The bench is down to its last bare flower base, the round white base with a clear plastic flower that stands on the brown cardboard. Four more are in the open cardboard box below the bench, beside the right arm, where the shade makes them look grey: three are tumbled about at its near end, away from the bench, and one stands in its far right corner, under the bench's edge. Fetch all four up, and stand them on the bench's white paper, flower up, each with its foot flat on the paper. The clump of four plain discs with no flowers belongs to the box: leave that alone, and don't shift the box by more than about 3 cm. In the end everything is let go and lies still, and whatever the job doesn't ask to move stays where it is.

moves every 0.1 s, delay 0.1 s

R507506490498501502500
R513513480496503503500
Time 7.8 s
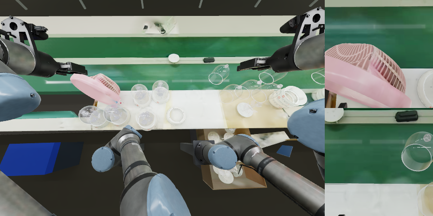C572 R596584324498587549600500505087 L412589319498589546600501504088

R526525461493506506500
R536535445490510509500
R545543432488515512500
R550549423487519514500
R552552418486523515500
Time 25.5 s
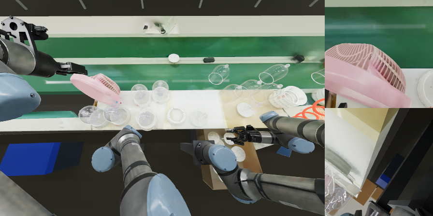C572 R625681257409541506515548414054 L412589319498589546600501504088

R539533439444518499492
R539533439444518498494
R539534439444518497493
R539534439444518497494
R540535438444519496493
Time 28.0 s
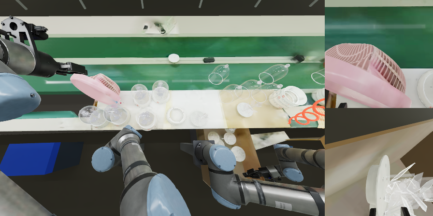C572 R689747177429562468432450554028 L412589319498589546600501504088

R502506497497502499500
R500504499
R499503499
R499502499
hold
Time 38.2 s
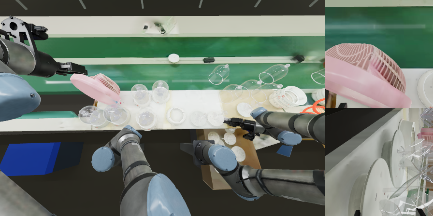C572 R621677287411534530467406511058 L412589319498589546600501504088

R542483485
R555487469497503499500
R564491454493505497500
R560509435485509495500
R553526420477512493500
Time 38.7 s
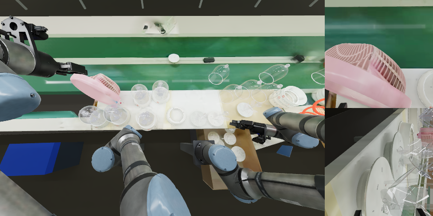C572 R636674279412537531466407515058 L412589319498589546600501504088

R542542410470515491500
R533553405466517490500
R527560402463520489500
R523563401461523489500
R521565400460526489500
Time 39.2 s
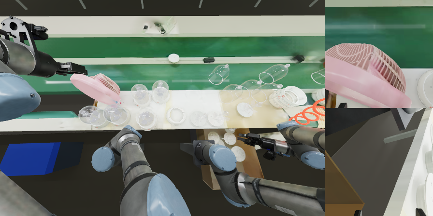C572 R648688252422556530462421549058 L412589319498589546600501504088

R521565400459529488500
R521565400459532488500
R521564399459535488500
R521562399460538488500
R521561399461540488500
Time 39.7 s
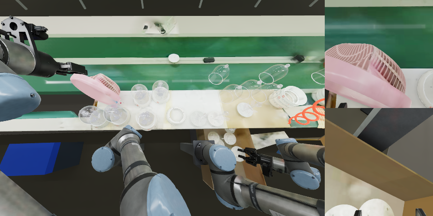C572 R655706226438575524473451583058 L412589319498589546600501504088

R520560401462542487500
R520558404464543487500
R518553414468541487500
R517548423472539488500
R513538440479532490500
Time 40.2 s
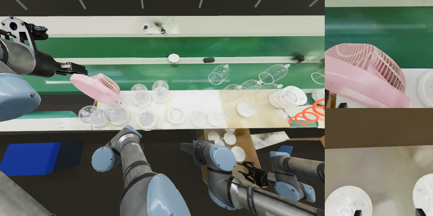C572 R663725195460591513512491599058 L412589319498589546600501504088

R510530453484526492500
R506520469489518495500
R504512481494511497500
R502507490496506498500
R501503495498503499500
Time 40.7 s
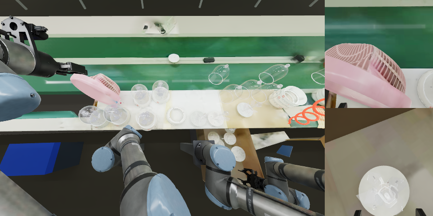C572 R666732184469595509533502594058 L412589319498589546600501504088

R501501498
hold
hold
hold
hold
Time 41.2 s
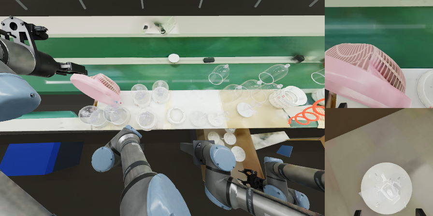C572 R666732183470595508535503594058 L412589319498589546600501504088

R497513503
R496527506501500499500
R492544509
R488558510501499498500
R487557510
R487552508
R489542506
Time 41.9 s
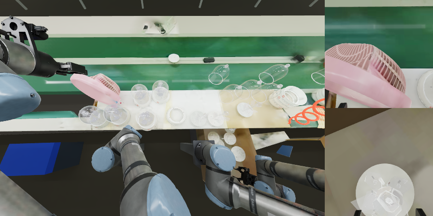C572 R663747185471595508534502594058 L412589319498589546600501504088

R491533505
R494523504500500500460
R496516503500500500460
R498510502500500500460
R500506501
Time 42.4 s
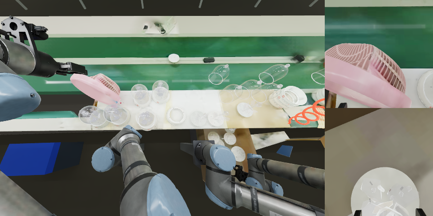C572 R660754186471595508534502594052 L412589319498589546600501504088

R501503501500500500460
R501502501500500500467
R501498501500500500467
R501498501500500500467
R501498501
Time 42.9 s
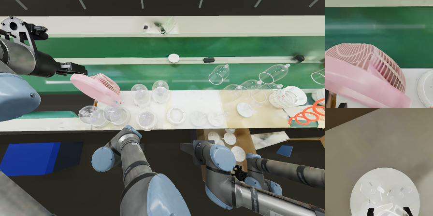C572 R660755186471595508535502594033 L412589319498589546600501504088

hold
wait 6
R500489500
R500477500
R500454500
R499435500
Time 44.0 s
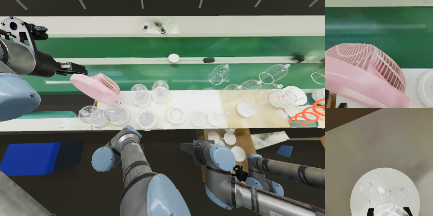C572 R661751186471595508534502594033 L412589319498589546600501504088

R499423500
R499417500
R499426500
R498438500
R498457500
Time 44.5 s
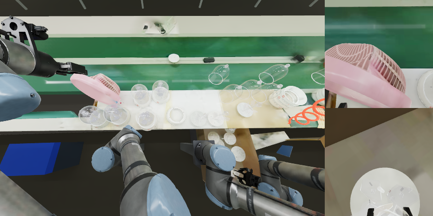C572 R661729186471595508534502594033 L412589319498589546600501504088

R498474500
R499486500
R499493500
R499497500
hold
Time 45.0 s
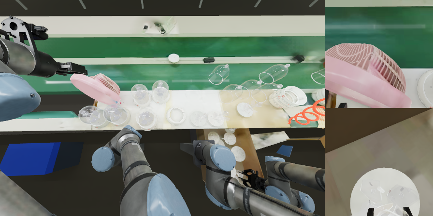C572 R660722186471595508534502594033 L412589319498589546600501504088

hold
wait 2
R496490506497502501490
R491479512495504503490
R483458525489508505490
R476441535485510507490
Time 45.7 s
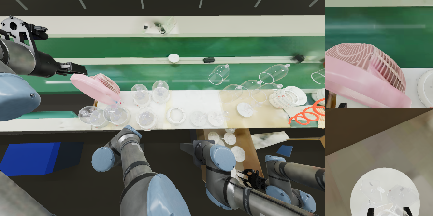C572 R659719188470595507536505593033 L412589319498589546600501504088

R472427545482511505490
R469419552481510504490
R472416559483505500490
R474416564486501496490
R479418571491495492490
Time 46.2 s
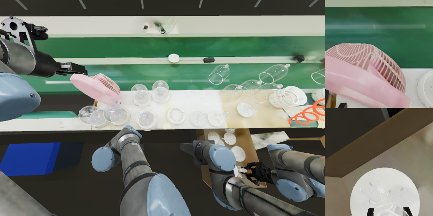C572 R651696203467594493544522587033 L412589319498589546600501504088

R482420575495490489490
R485422580500484487490
R487423583503480486490
R488424585506476485490
R489424587507473484490
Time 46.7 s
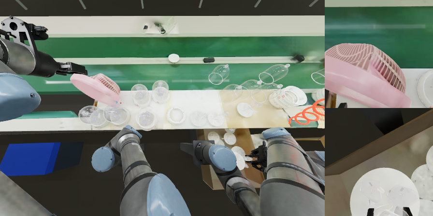C572 R646672227480597486534520592033 L412589319498589546600501504088

R489424588508471483490
R488424588509469483490
R486424588509467483490
R485424589510466483490
R482425590509466483490
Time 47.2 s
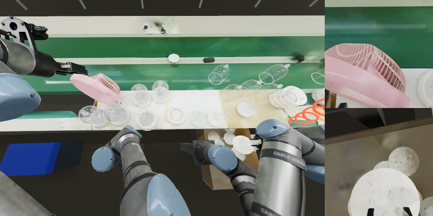C572 R643652250499600491509509599033 L412589319498589546600501504088

R479426591509466484490
R474430592509466485490
R469434594509466486490
R460442595508466489490
R452449595507467491490
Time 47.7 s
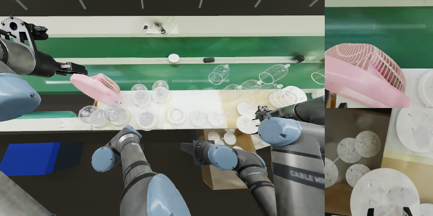C572 R635629280517598505471500596033 L412589319498589546600501504088

R441463593504469496490
R432473591501471501490
R422489585496474506490
R415501580492478511490
R410516573488482515490
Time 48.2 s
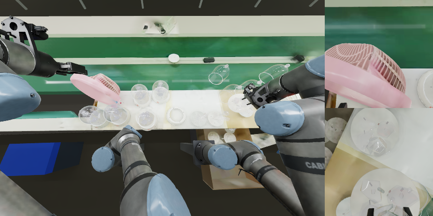C572 R615620306515598512444499583033 L412589319498589546600501504088

R407526568485486518490
R406535563482490520490
R406541559480493521490
R408549555479496522490
R410554552479498522490
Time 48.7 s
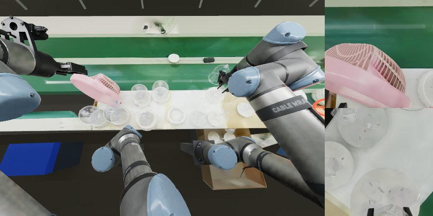C572 R590628323497600496434501575033 L412589319498589546600501504088

R427560542482499518490
R442565533486500514490
R463560522491500509490
R478554513495500506490
R488544506497500503490
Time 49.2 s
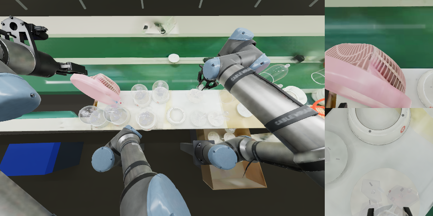C572 R569647335480596478433503574033 L412589319498589546600501504088

R494536503
R497525501
R498517501
R499509501500500500529
R500504501500500500529
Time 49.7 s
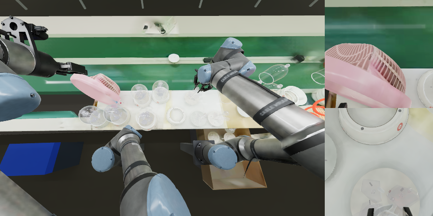C572 R567655336479595477433503574033 L412589319498589546600501504088

R500502501500500500529
R500501501500500500529
R500501500500500500527
R500501500500500500511
hold
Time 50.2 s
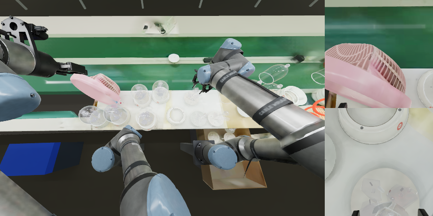C572 R567656336479595477433503574061 L412589319498589546600501504088

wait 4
R502489502
R504478504
R510456507
R515436510501499501500
R538441495504495503500
R560451479507491505500
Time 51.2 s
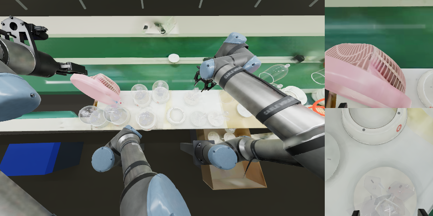C572 R570646337479595477433503574061 L412589319498589546600501504088

R578475461510488507500
R589494449512486508500
R593512440514487508500
R594523437515487507500
R594530435516489506500
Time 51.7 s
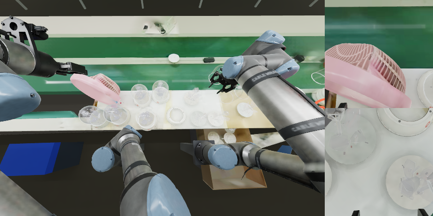C572 R595642325473595485424489564061 L412589319498589546600501504088

R593535434516490504500
R592538433516491503500
R590540432516492502500
R588543430516492501500
R586546429516491499500
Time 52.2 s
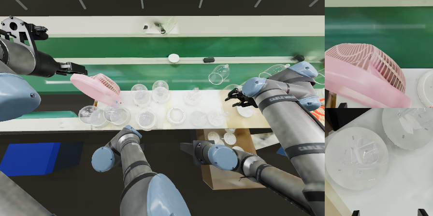C572 R623653306470595497419476553061 L412589319498589546600501504088

R581550427516488498500
R577555425516486497500
R572560424516483496500
R568564423516482496500
R566568425516481494500
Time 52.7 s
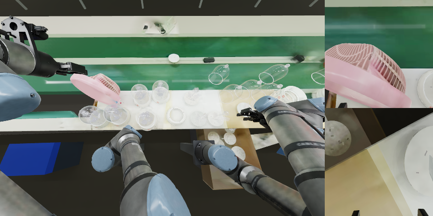C572 R648669286471595509412470537061 L412589319498589546600501504088

R564572427516481494500
R565577437517486493500
R565582445518490492500
R565585462520500493500
R564587475521508494500
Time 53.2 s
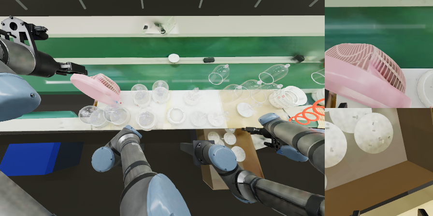C572 R668692267474594522406470518061 L412589319498589546600501504088

R563586490522516496500
R564585501523522498500
R563583509525525499500
R563582515526527500500
R558575516525526500500
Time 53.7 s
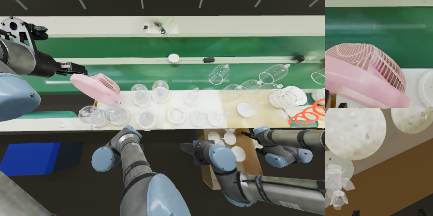C572 R687717267484586548410467528061 L412589319498589546600501504088

R553568516524523500500
R542554513520518500500
R533542511516514500500
R522528507511509500500
R514517504507506500500
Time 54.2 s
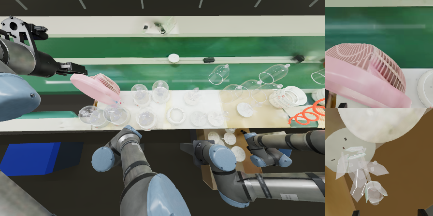C572 R701735272495573568417459538061 L412589319498589546600501504088

R508509502504503500500
R504504501
R503502500
hold
hold
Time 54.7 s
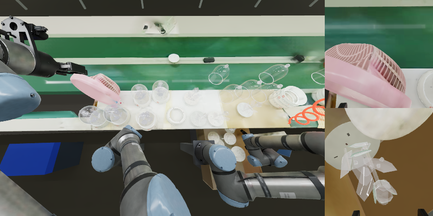C572 R703737273497571570418458539061 L412589319498589546600501504088

hold
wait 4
R500500508499503502500
R500501516498506505500
R501515524498504501500
R501530531499502497500
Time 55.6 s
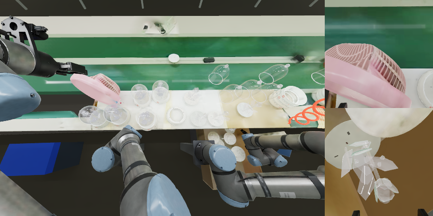C572 R703737275497572570420457541061 L412589319498589546600501504088

R501540535500500495500
R502544538500499495500
R501540535500499496500
R501534531
R500527524
